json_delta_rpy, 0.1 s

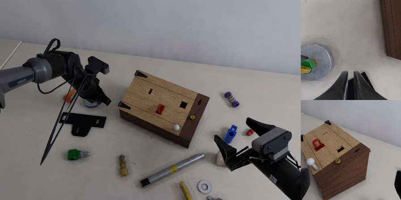R 336 -219 173, 75 62 -24, 64 -77 0, 100. L 431 200 76, 22 -15 -96, -44 -90 4, 7. Camera 9 -63 697, 59 12 -80, 20 -98 0

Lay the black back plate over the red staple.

{"left": {"position": {"x": 0.2, "y": 0.3, "z": -5.5}, "rotation": {"roll": -0.2, "pitch": -0.2, "yaw": 0.0}}}
